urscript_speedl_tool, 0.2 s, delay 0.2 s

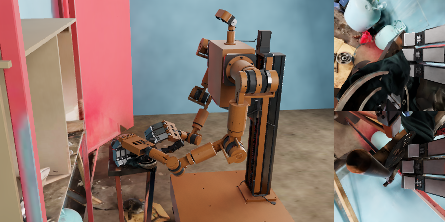R -73 921 1870, -68 73 6, 73 69 -3, 37, tips -134 -54 130, -141 -99 122, -112 -123 127, -91 -150 115. L -173 903 1676, -1 100 1, -99 -1 -14, 39, tips -134 63 126, -135 107 127, -109 132 126, -85 157 115. Camera 923, 0 34 94, 100 0 0

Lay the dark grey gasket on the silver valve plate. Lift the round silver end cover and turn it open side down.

speedl(in_tool([-0.011, 0.000, -0.009, 0.02, -0.01, 0.00]), a=5) # right
rq_move(207) # right
set_thumb([-0.003, -0.014, -0.015]) # right
set_index([0.052, 0.046, -0.025]) # right
set_middle([0.066, 0.061, -0.028]) # right
set_ring([0.065, 0.064, -0.025]) # right
speedl(in_tool([0.005, 0.003, 0.005, 0.00, 0.00, -0.02]), a=5) # left
rq_move(208) # left
set_thumb([-0.001, 0.010, -0.009]) # left
set_index([0.065, -0.064, -0.025]) # left
set_middle([0.065, -0.069, -0.026]) # left
set_ring([0.056, -0.064, -0.024]) # left
